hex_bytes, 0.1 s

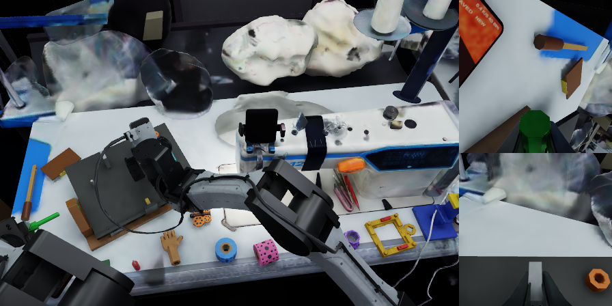R -223 723 543, -53 29 80, 83 1 55, 8. L -427 735 323, -17 69 71, -39 -70 59, 17. Camera 820, 0 81 58, 100 0 0

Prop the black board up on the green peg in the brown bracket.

8298017D87F98317FFF50800800800800800800FFD
